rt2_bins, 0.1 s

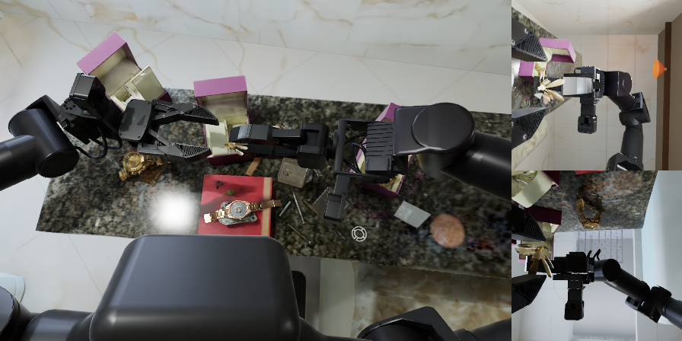R 337 5 204, 9 98 -18, 2 18 98, 40. L 343 58 202, -9 -100 3, -100 9 0, 55. Camera 113 -52 761, 29 4 -96, 9 -100 -1

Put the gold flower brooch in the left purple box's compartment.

0 128 128 128 128 128 128 167 128 126 128 128 128 128 117
